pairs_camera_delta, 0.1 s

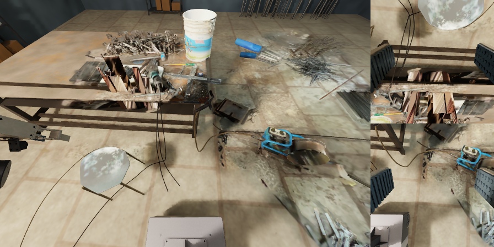R 519 45 256, 0 1 100, 100 -1 0, 76. L -459 55 451, -1 30 95, -100 1 -1, 76. Base. Head 0 56. Camera 697, 0 -56 -83

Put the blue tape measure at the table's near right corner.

base forward=+8 left=-5 turn_left=+0.7
